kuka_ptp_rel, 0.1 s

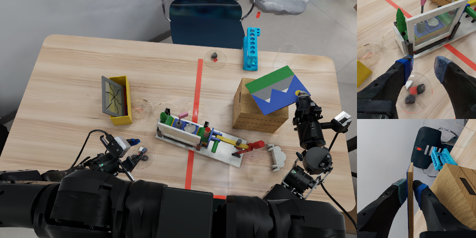R joints 5 3 40 83 75 11 -43, 378 -280 223, 99 10 -8, -5 -28 -96, 6. L joints 2 -74 67 101 -43 6 -32, 194 161 138, 67 -60 -43, -68 -74 -2, 27. Camera -6 22 863, 38 5 -92, 13 -99 0

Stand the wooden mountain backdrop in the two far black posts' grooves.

R: PTP_REL {A1 -0.01, A2 1.42, A3 -1.22, A4 2.05, A5 -0.03, A6 -1.66, A7 -2.86}
R: GRIP(0.0)
L: GRIP(28.2)
